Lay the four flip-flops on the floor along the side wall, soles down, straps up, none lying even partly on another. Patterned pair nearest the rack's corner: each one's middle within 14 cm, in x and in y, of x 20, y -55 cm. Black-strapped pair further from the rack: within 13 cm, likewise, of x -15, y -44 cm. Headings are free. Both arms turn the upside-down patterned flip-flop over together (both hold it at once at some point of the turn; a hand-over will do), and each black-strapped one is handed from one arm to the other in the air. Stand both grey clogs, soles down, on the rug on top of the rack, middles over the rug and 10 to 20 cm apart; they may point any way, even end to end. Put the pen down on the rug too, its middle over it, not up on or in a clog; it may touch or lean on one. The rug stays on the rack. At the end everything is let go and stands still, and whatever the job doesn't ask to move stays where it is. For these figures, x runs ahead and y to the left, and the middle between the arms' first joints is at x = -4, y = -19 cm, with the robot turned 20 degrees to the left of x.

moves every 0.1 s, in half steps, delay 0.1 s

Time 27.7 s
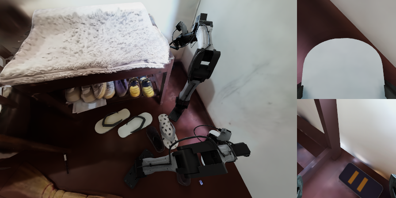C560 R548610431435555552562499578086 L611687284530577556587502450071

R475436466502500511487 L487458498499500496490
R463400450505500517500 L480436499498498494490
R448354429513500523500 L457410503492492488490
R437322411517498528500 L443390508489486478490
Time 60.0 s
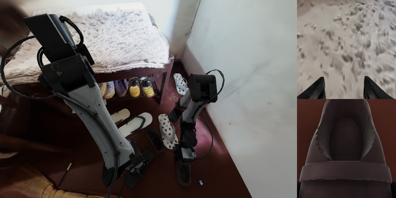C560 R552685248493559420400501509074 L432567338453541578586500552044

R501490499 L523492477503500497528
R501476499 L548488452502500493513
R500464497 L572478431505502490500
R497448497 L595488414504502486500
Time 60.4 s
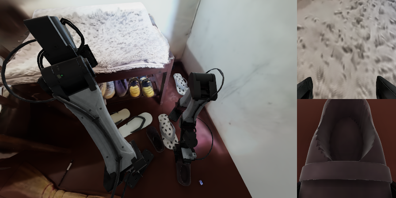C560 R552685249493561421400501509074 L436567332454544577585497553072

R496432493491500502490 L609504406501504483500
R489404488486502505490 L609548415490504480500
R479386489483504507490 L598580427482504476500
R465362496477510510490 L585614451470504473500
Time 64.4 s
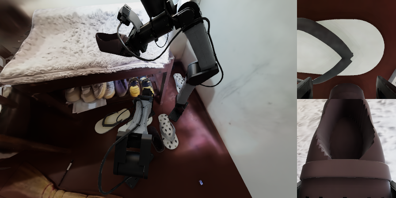C560 R477568351419556517520498598074 L495670313495600508586501551072

R500512500496500496490
R500512500496500496490
R500512500496500496490
R499512499
R499510499
R499510499
R499508499
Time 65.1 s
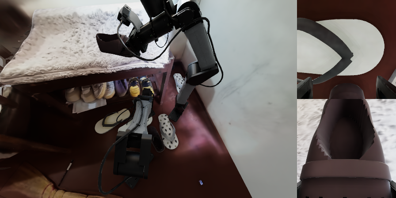C560 R478569351419557516520499598074 L495670313495600508586501551072

R500506500
hold
hold
hold
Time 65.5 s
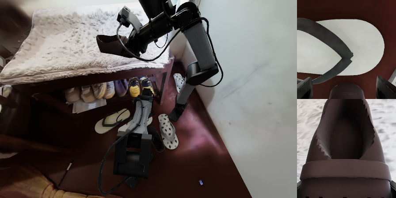C560 R477570351420558516520500598074 L495670313495600508586501551072

hold
R500500500500500500526 L497508503
R500498500500500500526 L497518505
R500498500500500500521 L493538507
L490552506500500500500
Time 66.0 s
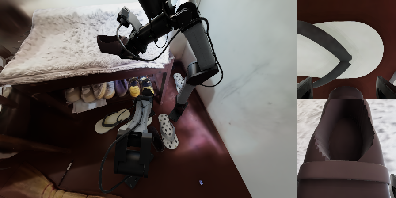C560 R477570351420558516520500598098 L496673315495599509587500550072

R511494498 L490558504
R523492496 L492556499
R546482491 L490542498
R567472486501500507500 L490530498
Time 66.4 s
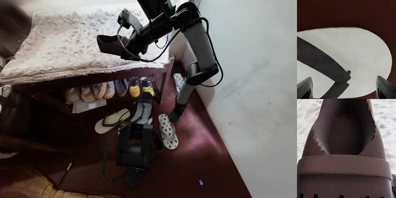C560 R479571350422560516520500598098 L496683316495599509587500549072

R586462483502500509500 L490514501
R593458482502500511500 L490506501
R570462486503500513500 L490502501
R552468489503500513500 L490500501
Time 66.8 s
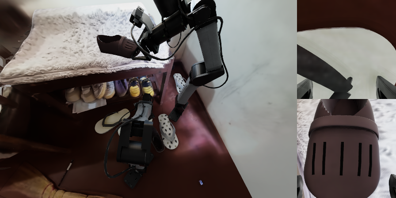C560 R491568348421559516520500598098 L496685315495600509588500548072

R532478493502500509500 L490500501
R519488497 L490500501
R510492499 L493500501
R509490498
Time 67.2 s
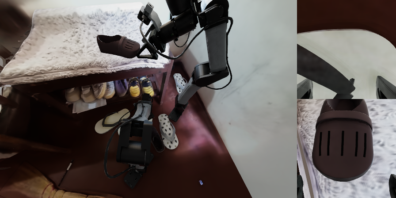C560 R494566347420557516520500598098 L495685316495600508587500549072

R509490498
R509490498
R509490498
R509490498
R509492498
R506494500
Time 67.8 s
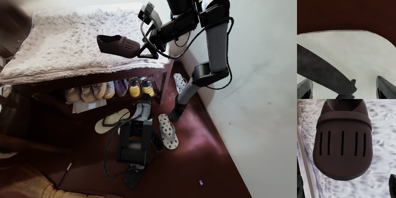C560 R495565347419556516520500598098 L494685316495600508587500550072

hold
hold
hold
hold
L500500500500500500460
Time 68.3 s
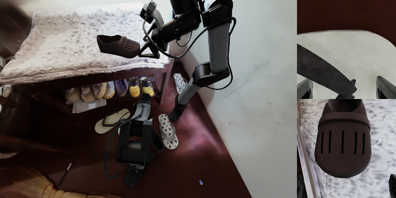C560 R496565347418556516520500598098 L494685316495600508587500550072

L500500500500500500460
L500500500500500500460
L503500500501500499467
L503500500501498499469
